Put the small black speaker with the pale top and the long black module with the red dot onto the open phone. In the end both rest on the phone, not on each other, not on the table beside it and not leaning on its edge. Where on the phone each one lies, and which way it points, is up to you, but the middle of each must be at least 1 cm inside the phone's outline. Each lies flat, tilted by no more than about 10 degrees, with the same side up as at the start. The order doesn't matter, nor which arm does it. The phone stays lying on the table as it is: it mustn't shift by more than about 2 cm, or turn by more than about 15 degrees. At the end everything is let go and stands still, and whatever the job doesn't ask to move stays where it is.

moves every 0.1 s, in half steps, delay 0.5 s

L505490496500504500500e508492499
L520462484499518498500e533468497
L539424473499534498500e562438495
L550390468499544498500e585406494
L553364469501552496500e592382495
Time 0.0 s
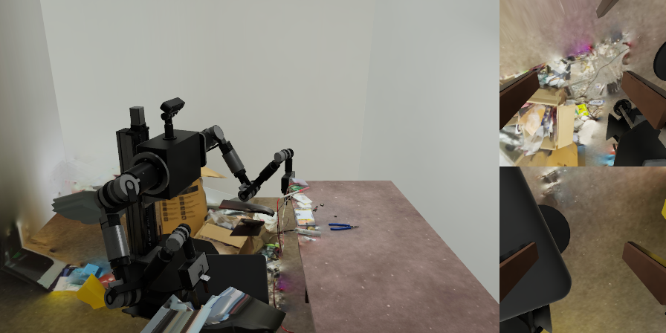C519 R449764590521598494463502407074e382756589 L551757802501600496466497406074e501741827 E500532

L549344477503556497500e590362498
L539332484503556497500e582346503
L526330495503552497500e567344508
L515340505506546498500e548352511
L506362511504538499500e532370512
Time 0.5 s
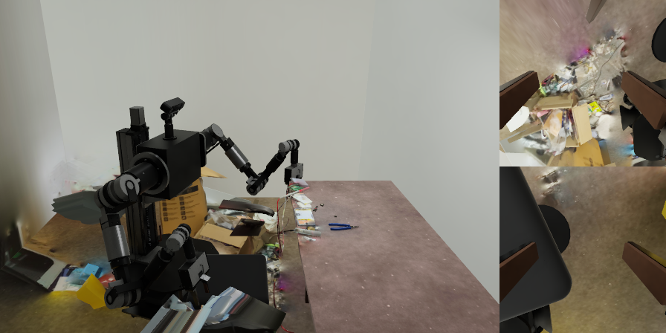C519 R449764590521598494463502407074e382756589 L560734795500600496435497424074e514723827 E500532

L500394511502528499500e519402512
L498438507502514499500e509442507
L499478504e503480503
L501496502
hold
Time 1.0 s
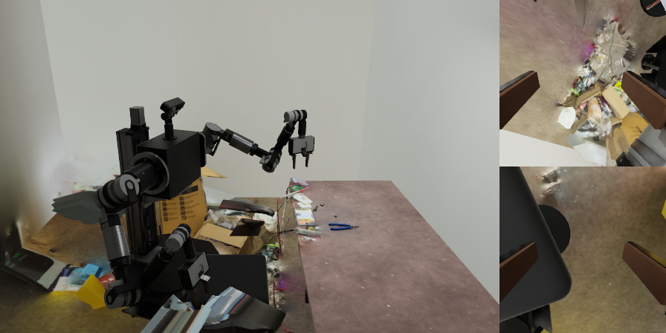C519 R449764590521598494463502407074e382756589 L566691794500600500407500463074e531688828 E500532

hold
hold
Le504488528
Le506474553
L499498504e506468559
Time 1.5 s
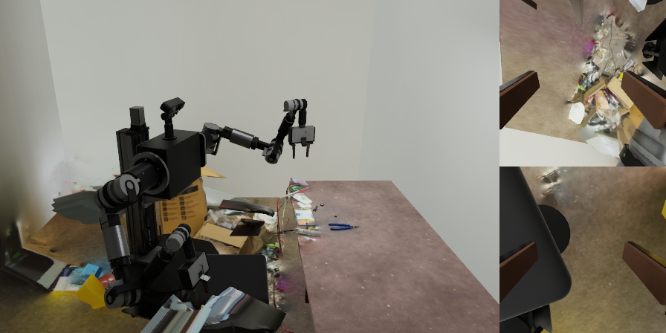C519 R449764590521598494463502407074e382756589 L566684795500600501405500469074e533676831 E500532

Le504464560
Le502456565
L496504501e499446575
L495502504e497438575
L494504502e496436573
R498504501 L494508502e493434570
R498508501 L494514502e492434568
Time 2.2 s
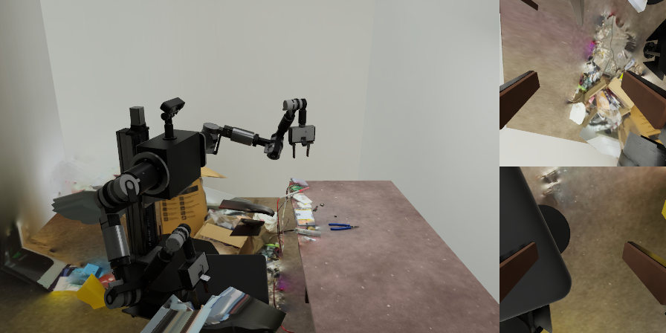C519 R449764590521597494463502407074e381755589 L566683794501600500405501470074e534669841 E500532

R498512501 L494518502e491436565
R498516501 L495520504e490436561
R498518501 L495522504e490438556
R498518501 L496524501e490440550
R498520501 L496524501e491440546
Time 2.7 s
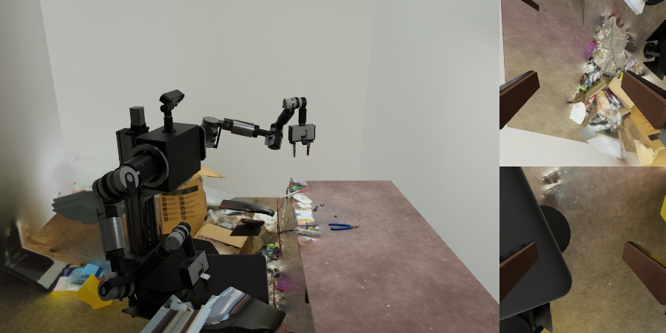C519 R449762590521598494463502407074e374747592 L566681794501600500405501470074e533656853 E500532

R498520501 L495524504e490440544
R498520501 L497524503e491442539
R497522499 L497522503e490442533
R497522499 L497524503e492444531
R498522501 L499524503e492444526
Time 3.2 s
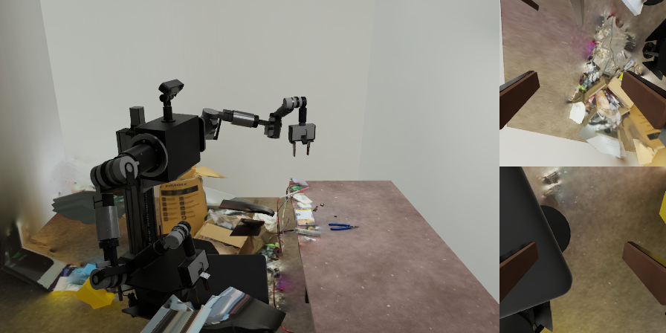C519 R449761590521598494463502407074e366737595 L566680794501600501405501469074e532641862 E500532

R498522501 L498522501
R498520501 L497522503
R500524500 L498526501
R500520500 L500522500
R500514500 L500514500
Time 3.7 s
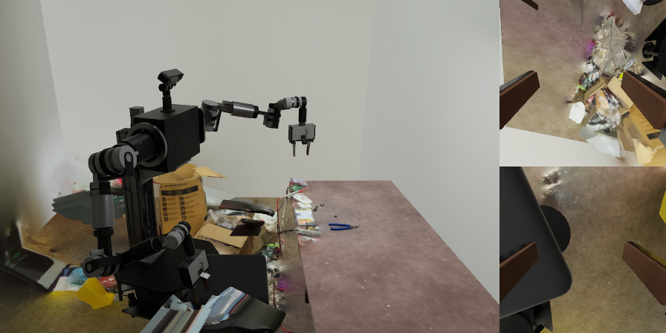C519 R449761590521598494463502407074e360728598 L566681794500600501405501469074e531629867 E500532

R500508500 L500508500
R500504500 L500506500
hold
hold
hold
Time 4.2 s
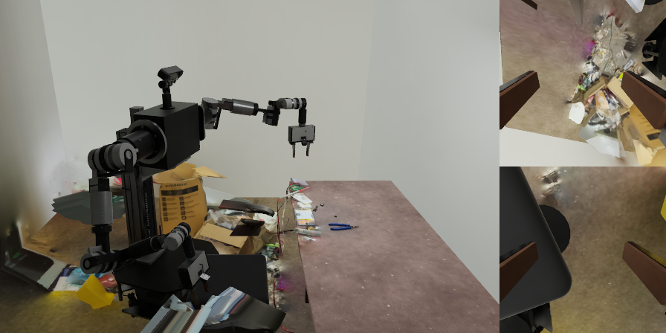C519 R449763590521598494463502407074e358726599 L566683795500600500405500469074e530626869 E500532

hold
B505499494
B509498489
B514497484
B517496482
B519496481
B519496480
B520496480
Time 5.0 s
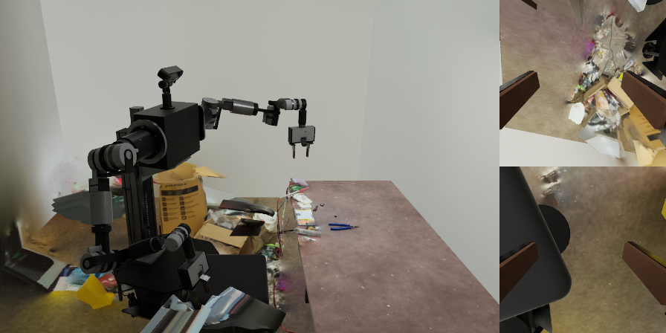C519 R449763590521598494463502407074e357726599 L566684794500600500405500469074e532625867 E500532

B520495480
B520495480
B520495480
B519495480
B519495480
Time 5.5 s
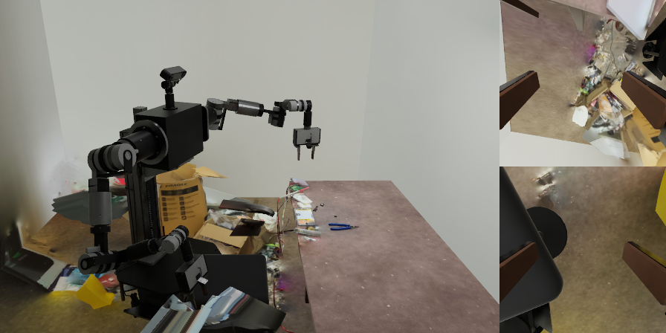C519 R447763585521598493459502409074e356726597 L573684784500600500404500474074e541625859 E500532

B519495480
B519495480
B520495480
B520495480
B520496480
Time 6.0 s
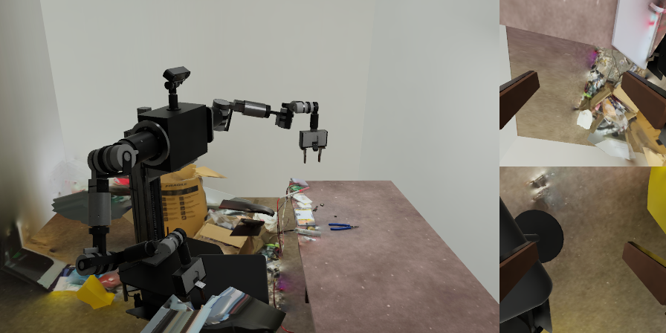C519 R445763578520598492455502411074e355726595 L580684772500600500402500478074e551625848 E500532

B520496480
B520496480
B520495480
B520495480
B519495480
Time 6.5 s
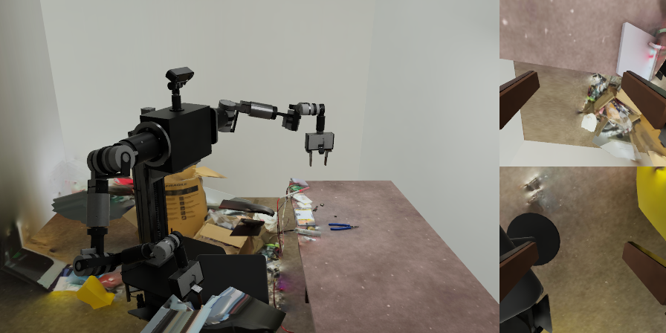C519 R443763572520598491451502413074e354726593 L586684759500600500402500482074e561625837 E500532

B519495480
B519495480
B520496480
B520496480
B520496480
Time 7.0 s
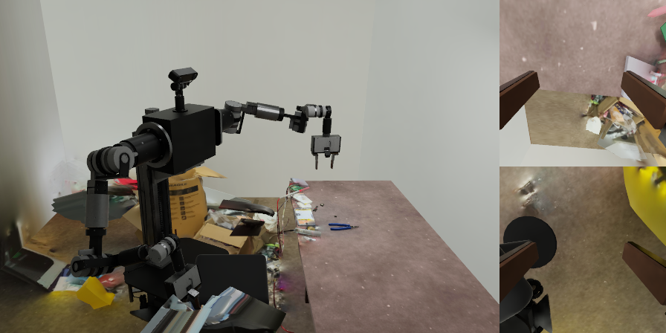C519 R441763567520598490447502415074e353726592 L592684747500600500401500487074e571625826 E500532

B520495480
B520495480
B520495480
B515496485
B510498490
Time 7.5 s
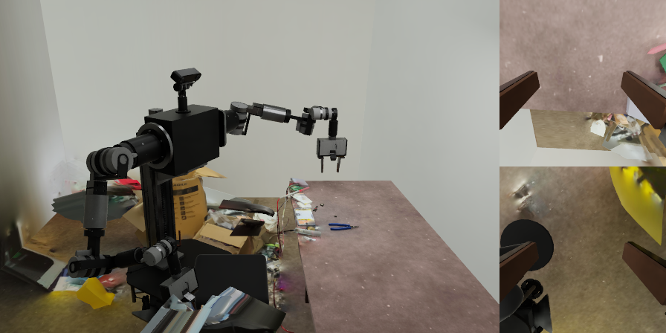C519 R438763561519598489443502418074e351726590 L598684734500600500400500491074e580625814 E500532

B505499495
hold
hold
hold
hold
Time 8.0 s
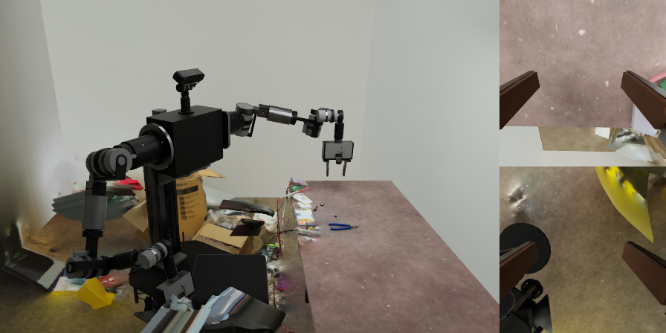C519 R436763556519598489440502420074e350726588 L602684723500600500400500495074e587626804 E500532

L492498481500504500500e500508483
L468498437501514497500e499534432
L438498392501524497500e492562379
L410496370500528500500e476578349
L400496372498526501500e459582346
L407498397498520504500e453570372
L436498440498510504500e465542422
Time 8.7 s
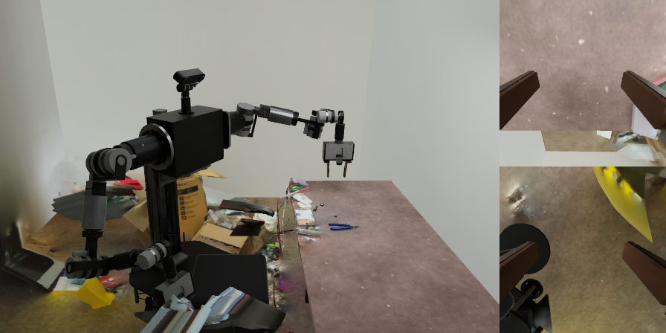C519 R436763556519598489440502420074e350726588 L599683716502600501400502500074e586630794 E500532

L474498477e485516471
L497500495
hold
hold
hold
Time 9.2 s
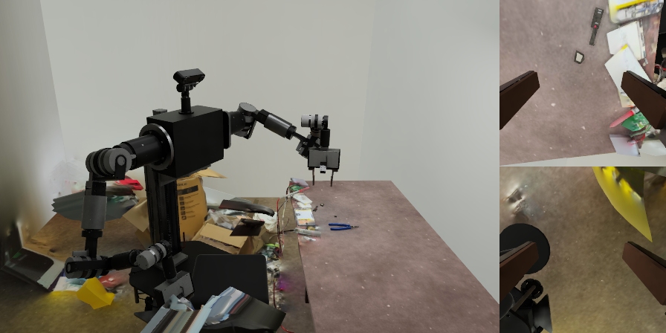C519 R435764556519598489440502420074e349726588 L577682688501600500402501520074e580646763 E500532

L494520485500508500500e492516489
L482566457500526500500e472552463
L469596438501538502500e456574450
L471576452501530502500e463558460
L485532481500510500500e483526485
L496506498
hold
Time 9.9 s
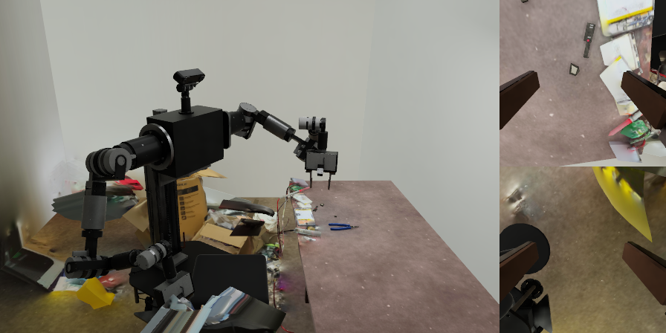C519 R435763556519598489440502420074e349726588 L575689683501600500405501530074e576651758 E500532

hold
hold
L501506502500500500460
L501512504500500500460
L501514504500500500471
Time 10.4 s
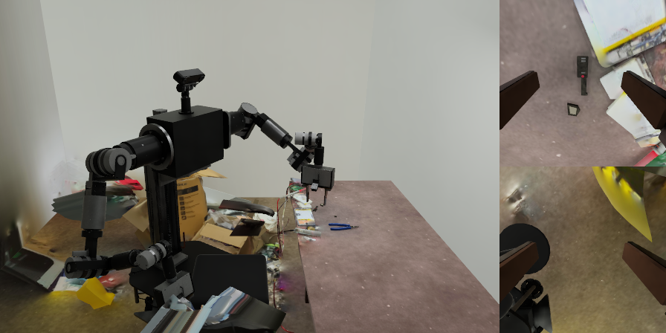C519 R435763556519598489440502420074e349726588 L571699676501600500409501542074e571661752 E500532

L501514504500498500483e485528496
L501514504500498500494e484532494
L497514502
L501512504
L501514504
L500516503
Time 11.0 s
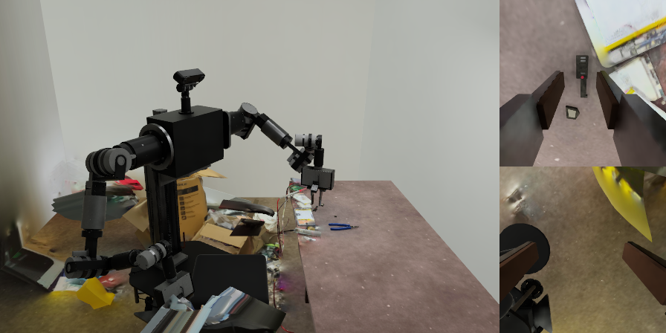C519 R435763556519598489440502420074e349726588 L572701678501600500409501541025e570663753 E500532

L501516502
L501512502e491516497
L500508500e489514495
L497506500
L500504500501500502485
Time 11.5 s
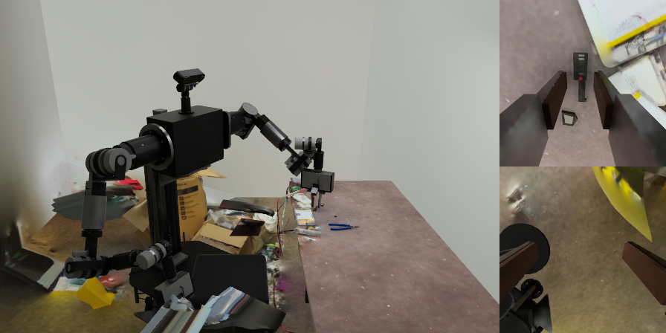C519 R435763556519598489440502420074e349726588 L572706678501600500409501541024e568668753 E500532

L500500500500498500485
L502500499500498500493
L500500500500500500500 B500500500
L500500500500500500500
L503504498
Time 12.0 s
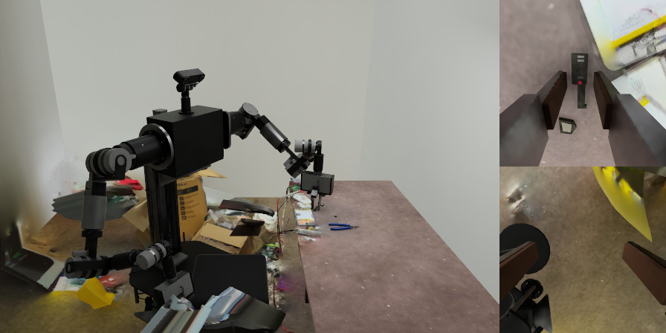C519 R435763556519598489440502420074e350726588 L571708679500600500409500541016e567670754 E500532

hold
hold
hold
L500488500
L500476500
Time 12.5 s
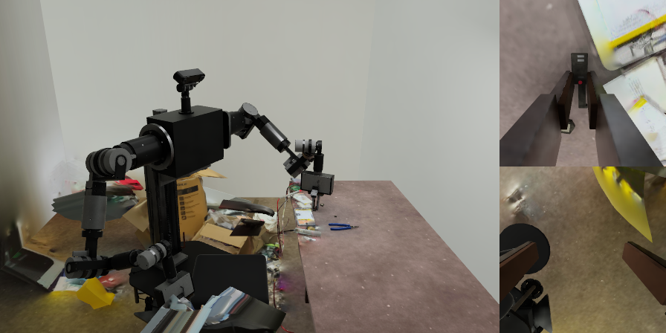C519 R435763556519598489440502420074e350726588 L571708678500600500408500540011e567670753 E500532

L502472499
L502472499
L500480500
L500492500
hold
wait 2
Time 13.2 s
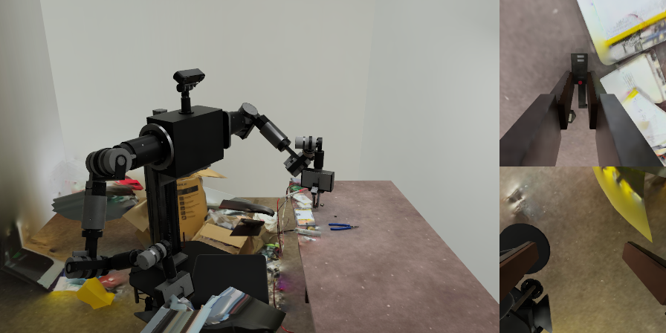C519 R435763556519598489440502420074e350726588 L572702679500600500408500540011e567668752 E500532

L471500476e487498477
L417502433e462496439
L409500429500504500500e459494434
L458498468e481496469
L494500495
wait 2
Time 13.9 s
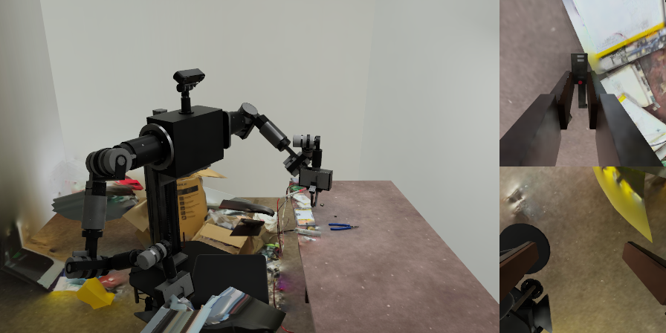C519 R436763556519598489440502420074e350726588 L563702672500600500408500540011e566667748 E500532

hold
L500506500
L500514500
L498516501
L498514501
L500508500e488516496
L500504500e488516496
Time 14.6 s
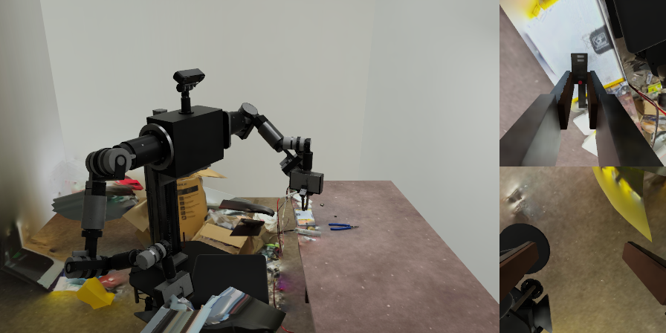C519 R435763556519598489440502420074e349726588 L557702667500600500409500542011e561667741 E500532

L497506500
L500504500500500500525
L500500500500500500525
L500500500500500500507
hold
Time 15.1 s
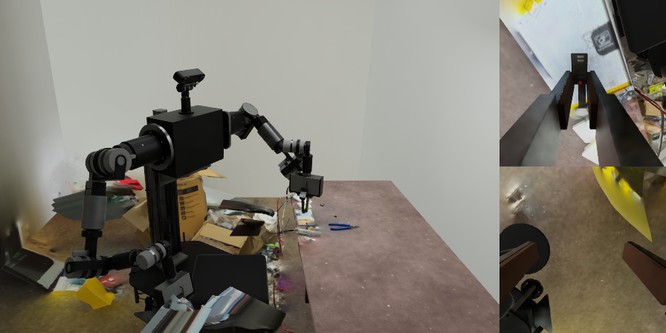C519 R435763556519598489440502420074e349726588 L557705667500600500409500542011e560669742 E500532

hold
hold
L500488500
L500476500
L500472500
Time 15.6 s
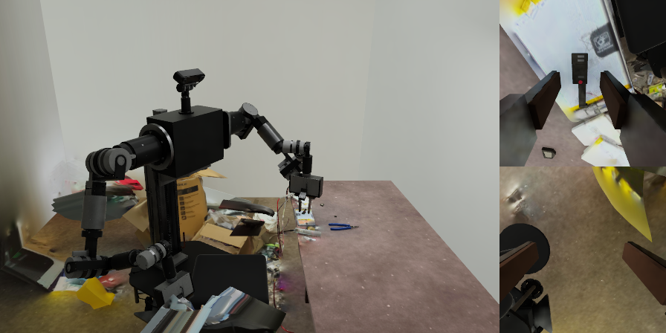C519 R435763556519598489440502420074e349726588 L557706667500600500409500542035e560669741 E500532

L500478500
L502490499
hold
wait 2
L515500511e512498514
L553506541e540492550
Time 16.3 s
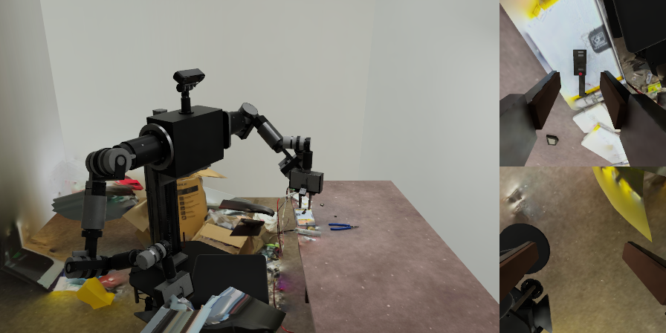C519 R435763556519598489440502420074e349726588 L558701667500600500409500542035e562667742 E500532

L589508575e567484590
L601504595e572476611
L590500593e562474606
L556500563e538480571
L523500526e514492527
L505498504
hold
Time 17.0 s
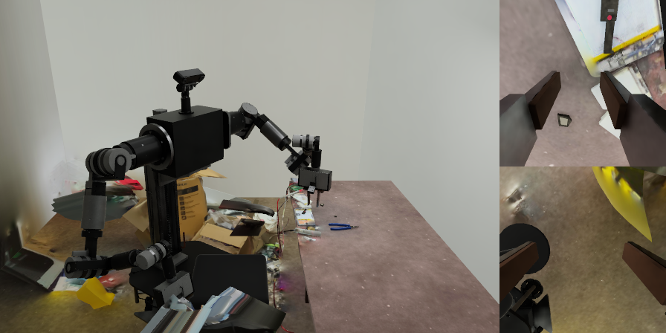C519 R435763556519598489440502420074e349726588 L574702681500600500409500542035e570664754 E500532

hold
hold
L500510500
L499520498
L497518499
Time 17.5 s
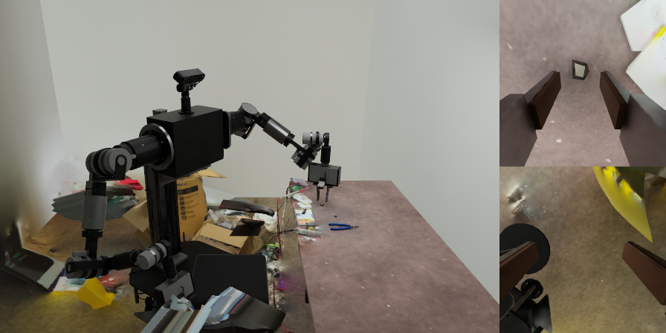C519 R435763556519598489440502420074e350726588 L581702690500600500409500541035e576662766 E500532

L500516500e487528495
L500516500e485532493
L496514498
L500508500
L500506500
L498504501500502500477
L498502501500502500477
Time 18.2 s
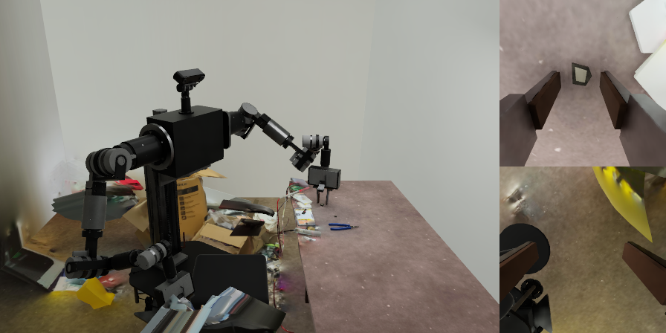C519 R435763556519598489440502420074e350726588 L581706690500600500409500541035e575665766 E500532

L500500500500500500492
hold
hold
hold
L500488500500500500506
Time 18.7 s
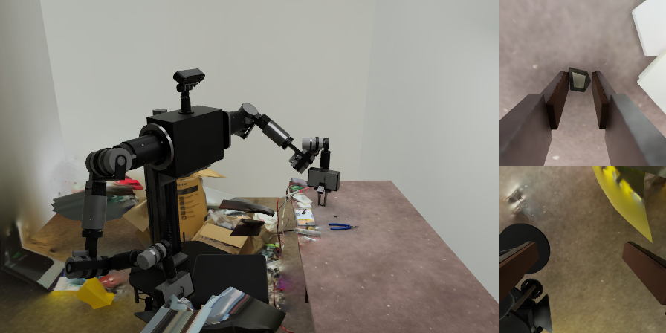C519 R435763556519598489440502420074e350726588 L581708690500600500409500542017e574667766 E500532

L500476500
L502472499e496496488
L502472499e496496488
L499478498
L499490498
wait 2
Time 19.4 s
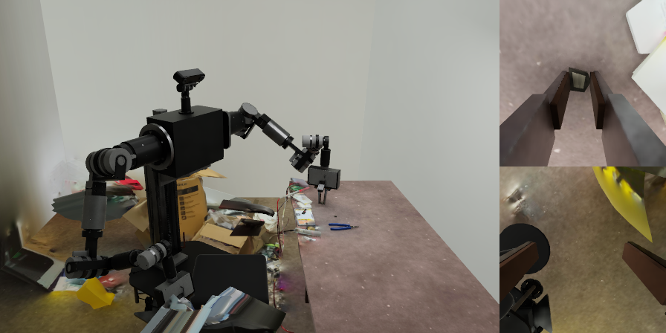C519 R435763556519598489440502420074e350726588 L581704690500600500409500542017e575666765 E500532

hold
L490500478e492498481
L461504423e471494430
L426504369498498501500e442486382
L401500350e424476365
L400496370502502499500e421470379
L430494417e444478422
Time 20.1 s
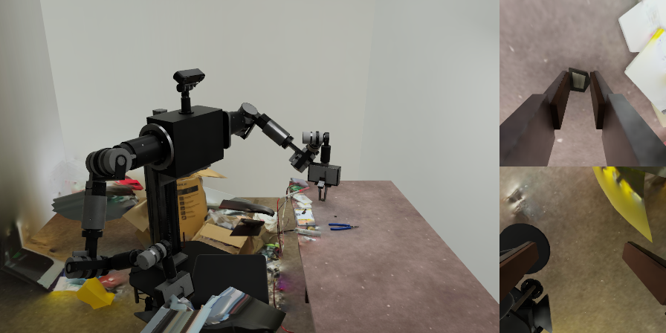C519 R435763556519598489440502420074e350726588 L580701688500600500409500542017e571664758 E500532

L471496469e478490472
L495498496
hold
hold
hold
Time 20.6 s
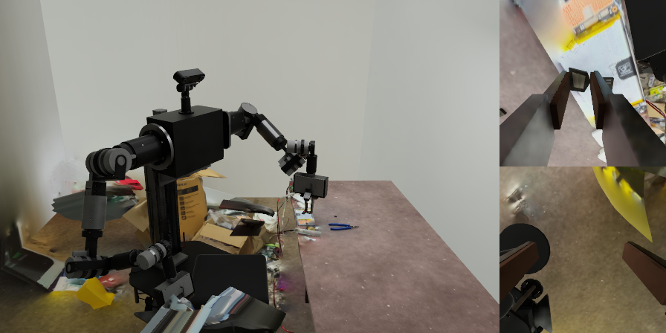C519 R435763556519598489440502420074e350726588 L558702655500600500409500542017e558660735 E500532

L500508500
L500514500
L500514500
L500514500
L501510502
L501506502
L500506500e492514499
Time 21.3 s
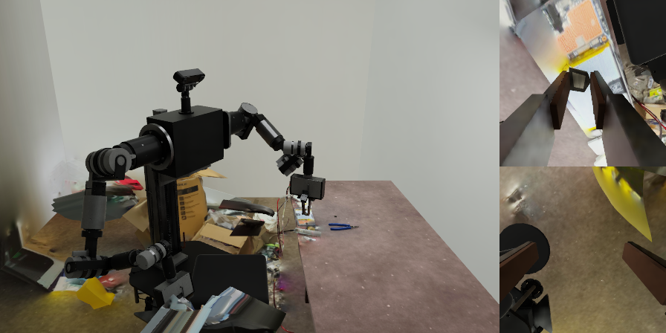C519 R435763556519598489440502420074e349726588 L557703654500600500409500542017e556660732 E500532

L500504500500502500514e491512497
L497502500500502500514
hold
hold
hold
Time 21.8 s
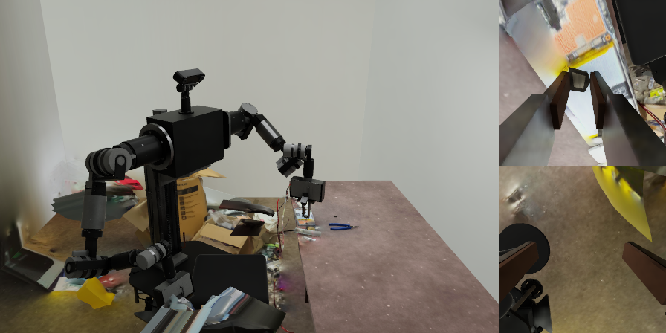C519 R435763556519598489440502420074e349726588 L558705654501600500409501542017e556662732 E500532

hold
L500488500
L500476500
L499470498
L500476500
L502490499
hold
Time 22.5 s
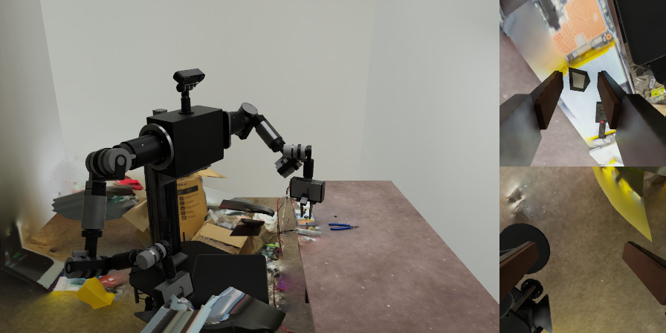C519 R435763556519598489440502420074e349726588 L557705654501600500410500543030e555662732 E500532

hold
hold
L496468505e511478502
L491410519e530436508
L492402523e531430510
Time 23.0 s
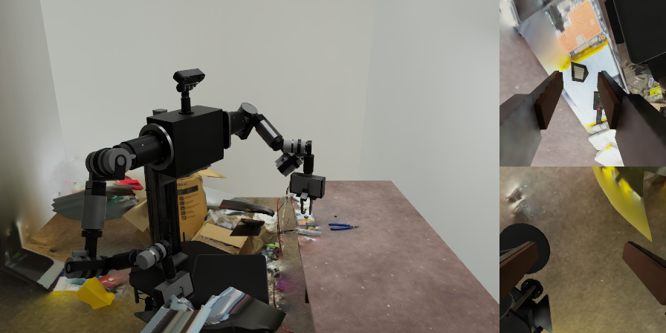C519 R435763556519598489440502420074e349726588 L557700654501600500409500542030e556658731 E500532

L498454511e513468505
L501492502
hold
hold
hold
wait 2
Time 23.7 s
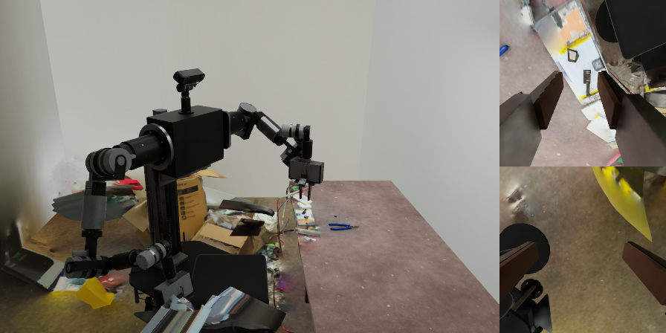C519 R435763556519598489440502420074e349726588 L556685658501600500410501543030e560649732 E500532

hold
hold
hold
hold
hold
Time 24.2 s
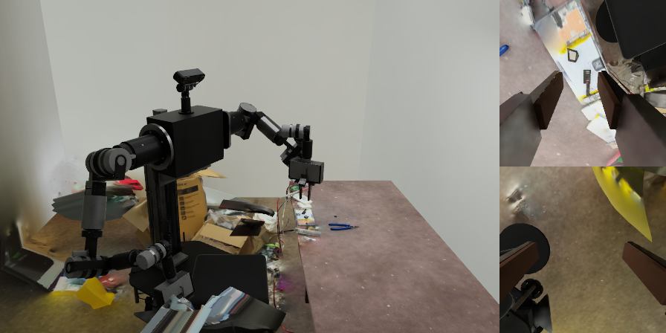C519 R435763556519598489440502420074e349726588 L556685658501600500410501543031e560649732 E500532

hold
hold
hold
hold
hold
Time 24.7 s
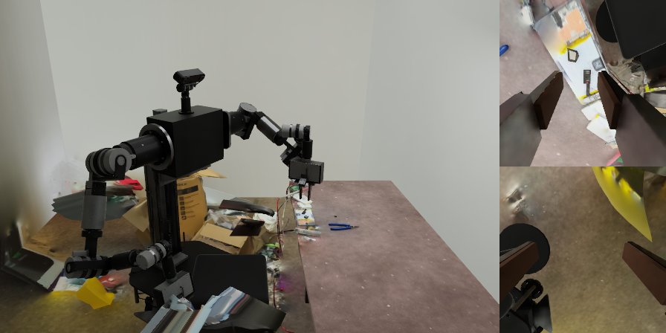C519 R435763556519598489440502420074e349726588 L556685658501600500410501543031e560649732 E500532

done
